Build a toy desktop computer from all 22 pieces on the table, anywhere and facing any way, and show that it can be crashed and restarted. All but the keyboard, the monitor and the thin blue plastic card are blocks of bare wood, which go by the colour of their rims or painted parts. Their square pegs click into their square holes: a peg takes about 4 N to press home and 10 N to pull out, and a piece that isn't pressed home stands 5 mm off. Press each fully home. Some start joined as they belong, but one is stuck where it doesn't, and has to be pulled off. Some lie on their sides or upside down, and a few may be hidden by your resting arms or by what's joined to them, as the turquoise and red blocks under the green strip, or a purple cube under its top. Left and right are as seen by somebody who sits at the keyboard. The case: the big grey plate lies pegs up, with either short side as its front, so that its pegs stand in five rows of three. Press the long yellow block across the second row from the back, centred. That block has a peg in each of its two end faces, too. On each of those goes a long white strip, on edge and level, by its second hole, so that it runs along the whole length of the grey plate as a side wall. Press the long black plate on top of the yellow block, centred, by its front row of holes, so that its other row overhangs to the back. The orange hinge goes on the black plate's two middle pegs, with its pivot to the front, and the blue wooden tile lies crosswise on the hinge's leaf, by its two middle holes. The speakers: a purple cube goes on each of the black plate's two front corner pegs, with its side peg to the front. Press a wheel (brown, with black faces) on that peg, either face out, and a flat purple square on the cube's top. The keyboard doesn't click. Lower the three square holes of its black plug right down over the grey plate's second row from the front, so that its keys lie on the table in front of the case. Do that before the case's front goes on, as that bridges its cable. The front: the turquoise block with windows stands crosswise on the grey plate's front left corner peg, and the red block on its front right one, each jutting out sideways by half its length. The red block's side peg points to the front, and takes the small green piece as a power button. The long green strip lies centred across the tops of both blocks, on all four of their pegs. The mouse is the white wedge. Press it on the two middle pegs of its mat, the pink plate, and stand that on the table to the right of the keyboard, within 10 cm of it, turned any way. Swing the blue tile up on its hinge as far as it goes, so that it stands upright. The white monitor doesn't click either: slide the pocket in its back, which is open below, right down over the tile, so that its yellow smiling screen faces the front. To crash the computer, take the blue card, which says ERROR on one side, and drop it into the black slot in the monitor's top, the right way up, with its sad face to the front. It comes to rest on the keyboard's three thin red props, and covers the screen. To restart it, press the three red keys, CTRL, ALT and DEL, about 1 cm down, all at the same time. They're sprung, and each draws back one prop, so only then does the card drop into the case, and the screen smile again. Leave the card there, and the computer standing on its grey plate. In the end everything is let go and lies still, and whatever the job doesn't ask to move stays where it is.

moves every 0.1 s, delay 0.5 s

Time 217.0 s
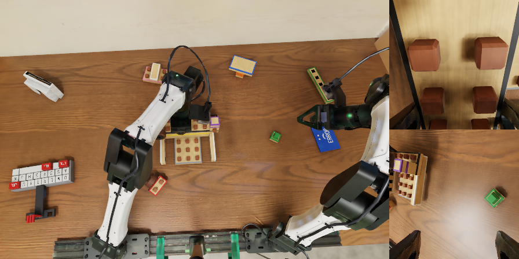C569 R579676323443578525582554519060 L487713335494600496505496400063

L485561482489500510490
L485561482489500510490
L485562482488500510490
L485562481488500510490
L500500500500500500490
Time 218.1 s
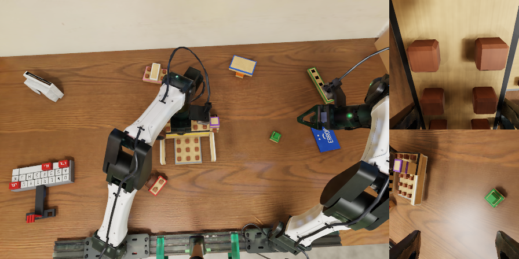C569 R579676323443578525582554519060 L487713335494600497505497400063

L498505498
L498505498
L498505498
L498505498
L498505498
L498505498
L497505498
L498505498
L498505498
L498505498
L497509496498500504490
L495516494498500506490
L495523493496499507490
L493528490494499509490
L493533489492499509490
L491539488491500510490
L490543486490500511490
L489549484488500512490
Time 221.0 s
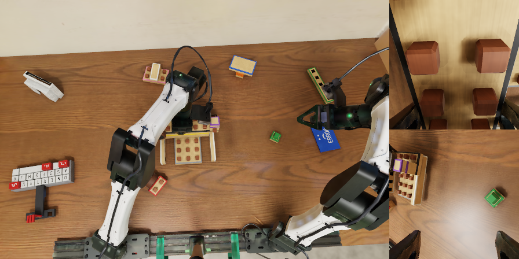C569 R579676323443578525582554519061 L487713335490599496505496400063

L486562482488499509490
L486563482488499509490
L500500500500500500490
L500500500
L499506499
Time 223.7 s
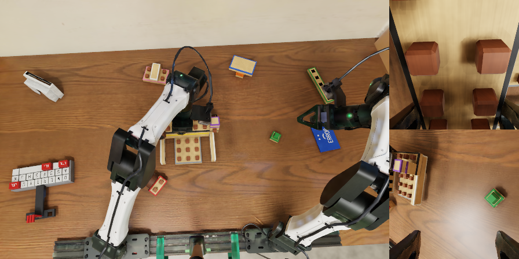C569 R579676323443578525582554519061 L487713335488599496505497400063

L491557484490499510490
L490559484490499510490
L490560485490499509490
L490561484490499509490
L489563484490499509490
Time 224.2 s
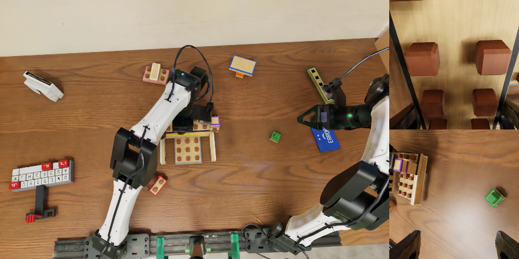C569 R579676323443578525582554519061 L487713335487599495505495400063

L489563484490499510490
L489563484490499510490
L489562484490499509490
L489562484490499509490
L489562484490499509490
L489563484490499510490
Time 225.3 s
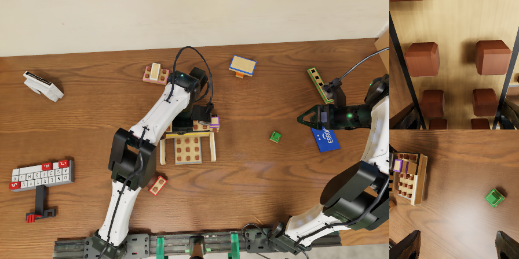C569 R579676323443578525582554519061 L487713335487599496505497400063

L498507498
L498507498
L498507499
L498507499
L498507499
L498507499
L498507499
L498507499
L498507499
L498507499
L498507499499500501521
L498507499499500501521
L498507498499500501517
L498506498
L498506498
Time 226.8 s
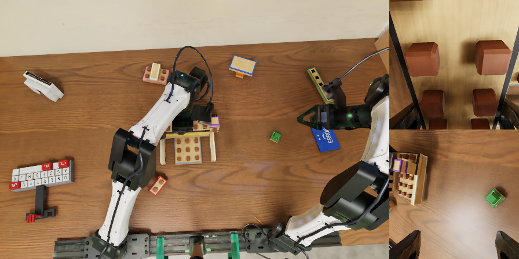C569 R579676323443578525582554519061 L487713335487599496505497400063

L498506498
R497499500499497497460 L499491499500500500500
R495498501499495493460 L499475500501500499500
R495497501499493490460 L501461504504499498500
R483495503499489487478 L504458508508492495500
R474493504499488485495 L502461507510485493500
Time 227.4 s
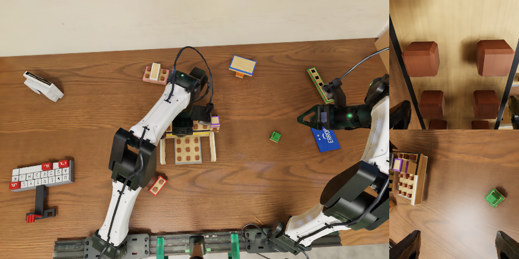C569 R579676323443578525582554519061 L487713335487599497504497400083

R465492505499488484500 L498462502509479493500
R463489506500491484500 L495456501509477492500
R471490506501494486500 L494457499508479493500
R471492506500496488500 L491460498506478493500
R470495508500497488500 L486462497505476493500
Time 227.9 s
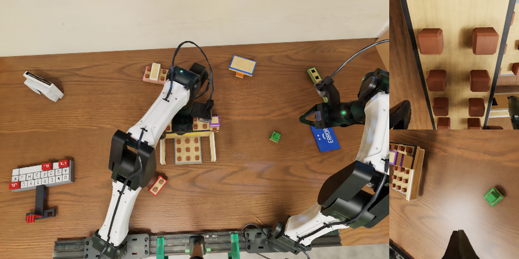C569 R576677324447583519584548525000 L486708335487599497507498400083

R471495508501497489500 L485464498505478493500
R470495508501498490500 L483462497506477493460
R469496508502498489500 L481463494505477493460
R471496509502498490500 L482467494504478494460
R470499509501498490500 L481469494504478494460
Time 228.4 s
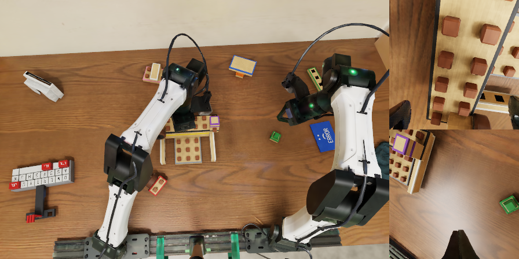C569 R559676325458590509585536538000 L486701335490599501528504404083

R469502511501498490500 L480471494504477494469
R471506511500498491500 L481472494503479494492
R470512511499498490500 L481473494503477494500
R469515513499497489500 L481474493503477495500
R472514512500497489500 L483476493502478495500
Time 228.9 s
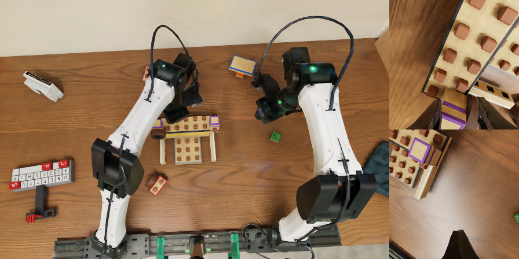C569 R544676326467594506585527546000 L481695335493600502551506414020

R472517512500496488500 L484481493502478496500
R473518513500496487500 L484485493501477496500
R475518512500495488500 L485487493500478497500
R482521509500495487500 L487489494501478496500
R489520507500495487500 L490491495503478496500
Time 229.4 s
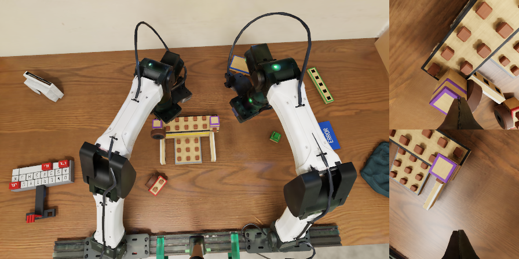C569 R529679328476597503583518553000 L474692334494600501570505429000

R492518507500495487500 L491492495503480496500
R495514506500496490500 L493487498504483496500
R499513505501497492500 L494487499505486496500
R501512504501498493500 L495488500505489496500
R502513503500498494500 L495489499505490497500
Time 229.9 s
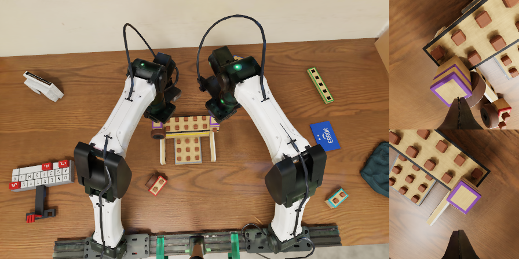C569 R517685330487599501579509561000 L470694331494600496585502447000

R501515502500498494500 L496489499505491497500
R500518502499498495500 L495491499504491497500
R501519500499497494500 L495494499503492497500
R501518500498497495500 L495495499503493497500
R501515500498498495500 L495495499502494498500
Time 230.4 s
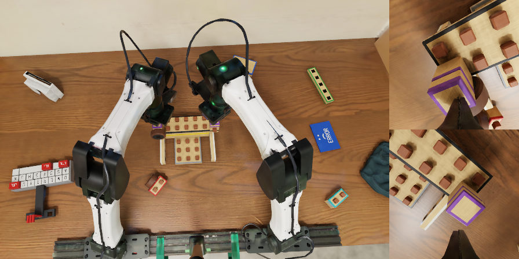C569 R515689331495600501576503564000 L469698331495600495592502460000

R501513500499498496500 L495495499502495498500
R501511500499498496500 L496494499501495498500
R501510500499498496500 L496494499501496498500
R501509500499498496500 L496494500501496498500
R501509500499498496500 L496494500501496498500
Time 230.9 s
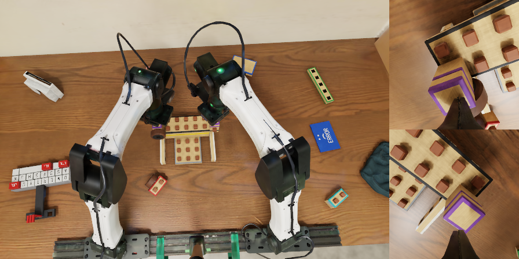C569 R515692332498600501576501565000 L468698331496600498594503465000

R501509500499498496500 L496494500501496498500
R500509500499498497500 L496494500501496498500
R500509500499498497500 L496494500501496498500
R500509500499499497500 L496494500501496498500
R500509499499499497500 L496494499501497499500
R500509499499499497500 L496494499
R500509500499499497500 L497494500
R500509500499499497500 L497494500
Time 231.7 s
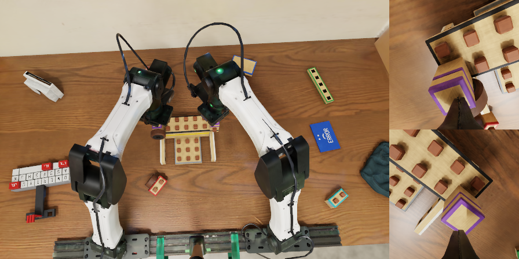C569 R515693332498600501575501566000 L468698330497600498594502467000

R500509500499499497500 L497494500
R500509500499499497500 L497494500
R500509500499499497500 L497494500
R500508500499499497500 L497494500
R501506500 L497494500
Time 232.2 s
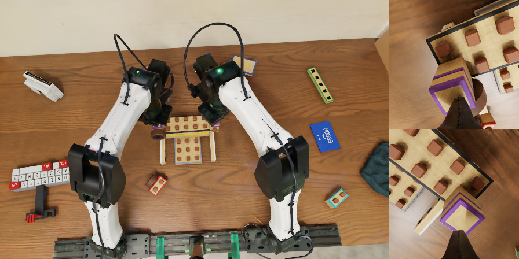C569 R515693332498600501575501566000 L468698330498600497595501469000

R502503500 L498495500
L499496500
L500496500
L501497500
L501498500
L501498500
L501498500
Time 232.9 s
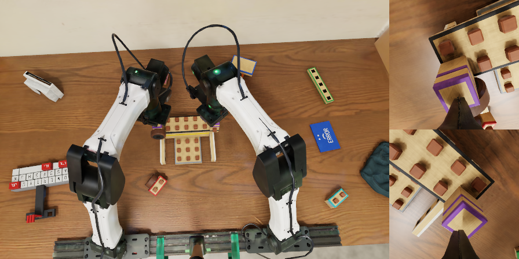C569 R515695332501600500575499566000 L467697330498600498595501470000

L501498500
R501502501 L500503501
R502505501500500498500 L500508502499500501500
R502508501498500498500 L500508502
R501511501497500498500 L500507502
R501512499497500498500 L500511501497500501500
R501510498497500498500 L499515500496500502500
R502515497496500498500 L498521497494500503500
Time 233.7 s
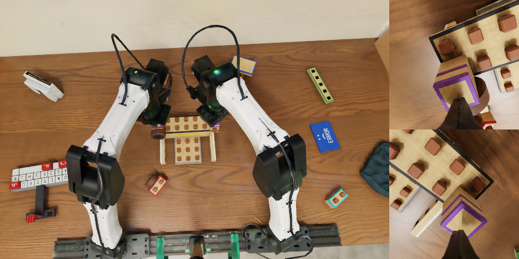C569 R515695332501600500575499566000 L467697330498600498595501470000

R503521495494500497500 L498527495492500503500
R504528492491500495500 L496535492490500504500
R506535490489500494500 L495542489487500505500
R506541486487500494500 L495547485484500506500
R506546481484500494500 L495552481482500506500
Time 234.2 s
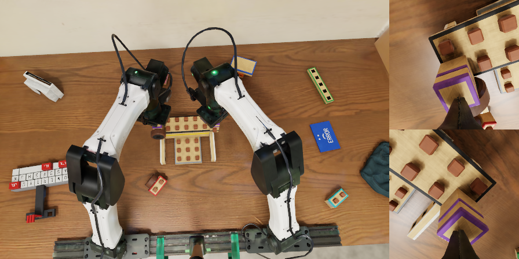C569 R515698332503600498575499566000 L467697330498600498595501470000

R505543481484500494500 L496549480482500505500
R504539482485500495500 L497545480483500505500
R506541486487500494500 L496546485485500506500
R508542491489500494500 L494548490486500507500
R511543494490501493500 L491549493487500508500
R513544498491501492500 L489550496489499508500
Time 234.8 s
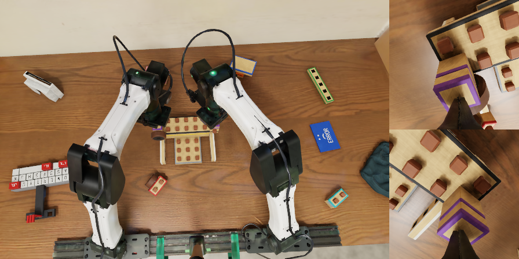C569 R515699331504600496574500567000 L467699329498600495595500470000

R512544498491501492500 L489551495488499508500
R510543494490500492500 L490550493487500508500
R508544491489500493500 L492549491486500507500
R507543489488500493500 L493549488485500507500
R507542487488500494500 L494548486485500506500
R506541485487500494500 L495547483484500506500
R506541485486500494500 L496547483484500505500
R507542487487500494500 L495547486485500506500
R508542489488500494500 L494548488486500506500
R508542489488500493500 L494548488486500506500
R508542489488500493500 L494548488485500506500
R508542489488500494500 L494548488485500506500
R508542489488500494500 L494548488486500506500
R508542489488500493500 L494549487485500506500
R508542489488500493500 L494548488485500506500
R508542489488500494500 L494548488486500506500
R508542489488500494500 L494548487485500506500
R506530492492500495500 L495535491489500505500
R503517495495500497500 L497523495493500503500
R501506499498500499500 L498513497497500502500
R499495501501500501500 L499501500500500501500
R499486502502500501500 L500486501501500501500
R499476503504500502500 L500471501502500500500
R499468504504500502500 L501466503502494499500
R499463503504500502500 L503468506503487498500
R499464503505503505500 L503477500502481498500
R501469501505506508500 L503484494501477497500
R507469494505509511500 L503488484499475497500
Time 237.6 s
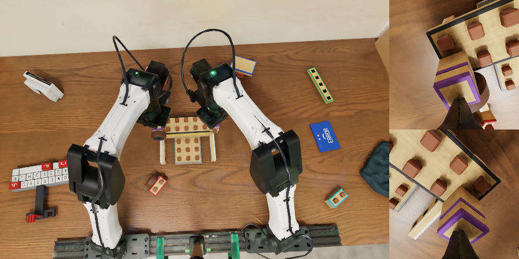C569 R515699331504600496574500567000 L467698328497600494595501470000

R512464488505511513500 L502490474498474496500
R518463483506512514540 L501498465495474497540
R520467481505511513540 L502505460494474497540
R513476484503508510540 L505506473496481498540
R512481485503507510521 L506508473496482498540
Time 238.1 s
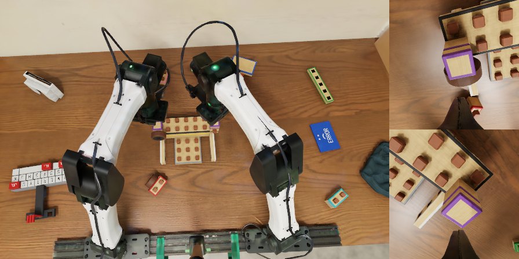C569 R515692331503600497575500566000 L466689327498600495599501487000

R514484483503507510511 L505511469496481498540
R515483483502507509500 L506510469495484498523
R517481483504507509500 L507509467496483498508
R518483481505507510500 L508510465497481498500
R515486483504506509500 L507508470497485498500
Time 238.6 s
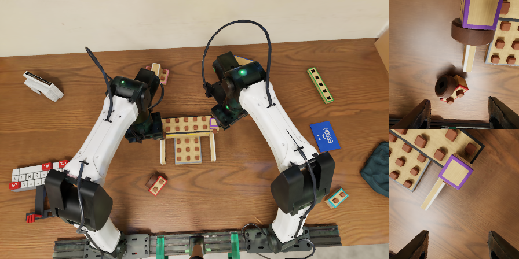C569 R523684325492600501581507558053 L464688313502599490598500518059

R516489481503506509500 L508510471497483498500
R518495479502506510500 L507515470497480497500
R523499475500507511500 L506520466495477498500
R521498476501507511500 L507519471495477498500
R512495484503504510500 L508514481496483498500
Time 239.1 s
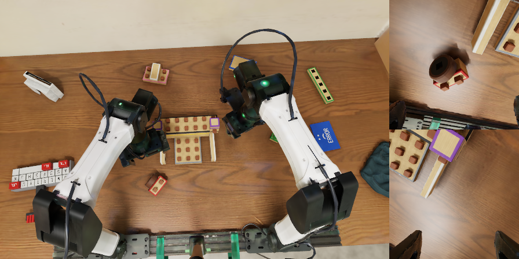C569 R531683318485599502586512550059 L463693299505599486592501540092

R508494487504505511500 L508515485495482498500
R507493489505506511500 L508516488496482498500
R505492490505505510500 L507514489496485498500
R501491494505504509500 L507512492496490499500
R498490497505503508500 L507511495497494499500
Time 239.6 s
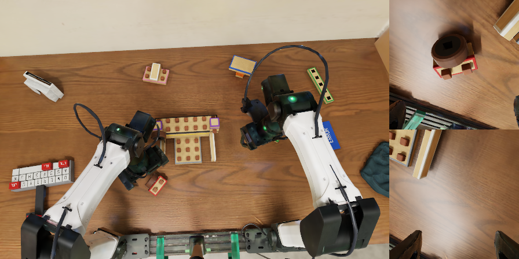C569 R541686310477597501589520540059 L463699288510599486579501562092

R498491498504503507500 L507512496498496499500
R498490499504503507500 L507512496498497499500
R498491499504503506500 L507511495497498499500
R498491499504503506500 L507510495497499499500
R498490499504503506500 L507511495497499499500
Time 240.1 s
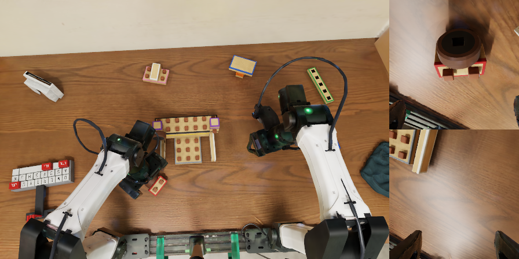C569 R545687306469595505590527535059 L464705285513598486565502576092

R498490499504503505500 L506509496
R498490499504502504500 L505507496497501499500
R498490500504502504500 L505505496497501499500
R498490500503502504500 L505505496497502500500
R498490500503502504500 L505504497497502500500
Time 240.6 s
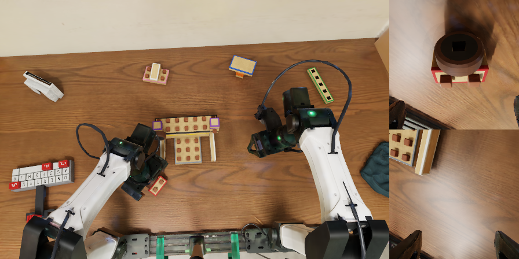C569 R545687306465594506589531532059 L464708284515598488561501579092

R498490500503501503500 L505504497497502500500
R498490500503502503500 L505504497
R498490500503502503500 L505504497
R498490500503502503500 L505504497
R498490500503501503500 L504504498
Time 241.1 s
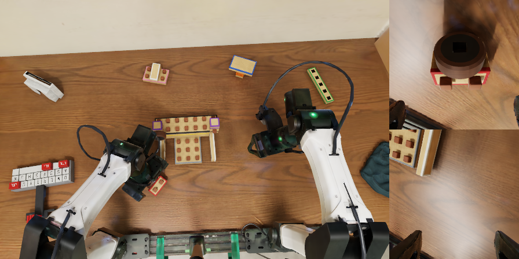C569 R545687306464593507589532532059 L465709284515598487560501580092

R498490500503501503500 L503502499
R499492500503501503500 L502500500
R499492500503501502500 L502500501
R499493500502501502500 L502500501
R499493500502501502500 L502500501
R499493500502501502500 L502500501
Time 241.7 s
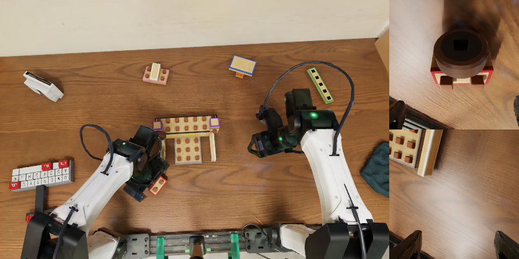C569 R545687306463593507589533532059 L465710283515598485561503579092

R499493500502501502500 L502500501
R499493500502501502500 L502500501
R499493500502501502500 L502500501
R499493500502501502500 L501499502
R499494500 L501499502
R499496500 L501499502
R499498500 L501499502
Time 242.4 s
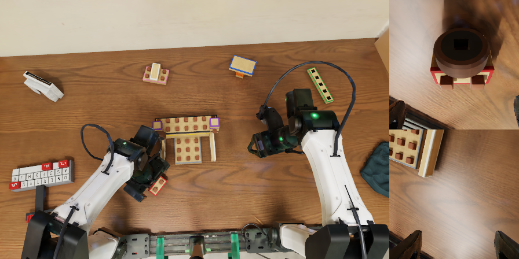C569 R545686306463593508589533532059 L466710283515598485561503579092

L501499502
L501499502
L501499502
L501508501
L502517500
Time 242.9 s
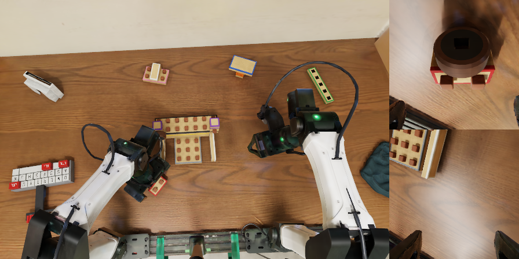C569 R545685306462592510589534532059 L466711283515598484561504579092

L501523496499499500500
L498525489496499501500
L497522489496499501500
L497515490497499501500
L497513491
L497512492
L497513491
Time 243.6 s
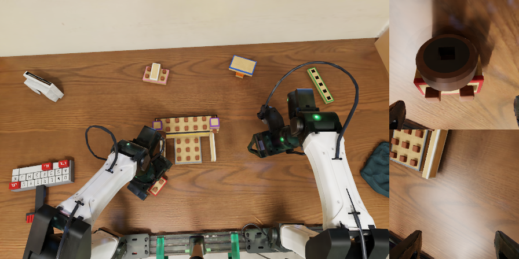C569 R545685306461592510589534532059 L467715285516598488561500579092

L497514490497500501500
L497513491497500501500
L496513490497500501500
L496510491
L496507491
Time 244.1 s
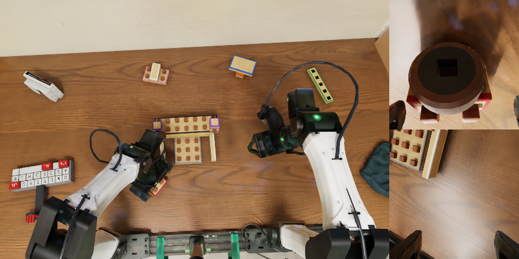C569 R545685306461592510589534532059 L468720285517598487560500580092

L497505492
L497505492
L497505493498500501460
L496505493498500501460
L496505493498500501460
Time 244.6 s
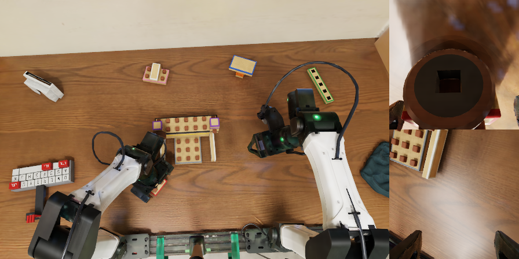C569 R545685306461592510589534532059 L468723284517598487560500580092

L496505493498500501460
L496505493498500501460
L496505492498500501460
L496505493
L496505493
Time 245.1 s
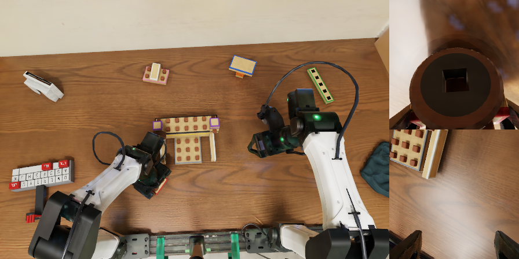C569 R545685306461592510589534532059 L468723284517598487560500580064

L496505493
L496505493
L496505493
L496505493
L496505493
L496505493
R500498500498502500518 L498491497499500501490
R499497500495504501518 L501476502501500500490
R499498500494504501508 L503469507503500499490
R496498500492506502500 L507462516512506499490
R493498500489507502500 L506460516517512501490
R489495500488508503500 L503458511520517504490
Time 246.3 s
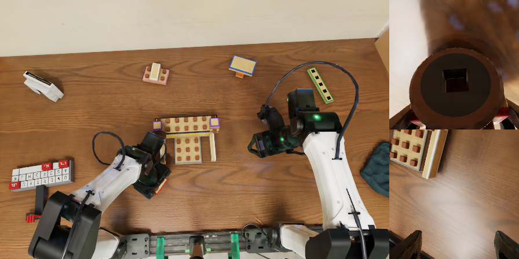C569 R545685306461592510589534531063 L468723284517598487560500580064

R484493501488508503500 L501457512521519506490
R480493500487508503500 L501455513522520507490
R477492500487508503500 L500454514522520508490
R474493499486509503500 L501454514522521508490
R471493499487509503500 L501455515523521509490
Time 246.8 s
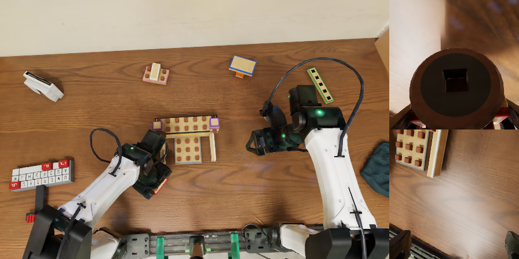C569 R544681305461592506590536523076 L469714283515598489565499576064

R468494499486510503500 L503456515523520509490
R467494499486510503500 L503457515523520509490
R465496498485510503500 L503459516523520508490
R464497498485510503500 L503460516522520508490
R464499497485510503500 L504463515522520509490
